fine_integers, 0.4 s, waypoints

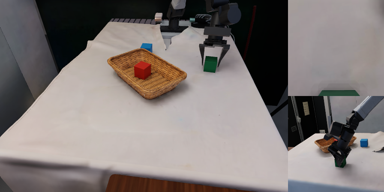R 413 172 23, 51 -8 -86, -16 -99 -1, 61. Camera 1209 17 453, -77 -14 -62, -15 99 -3
41268,17234,2254,29849,-2442,8243,6127

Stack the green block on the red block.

41440,17277,2437,29871,-2003,8306,2951
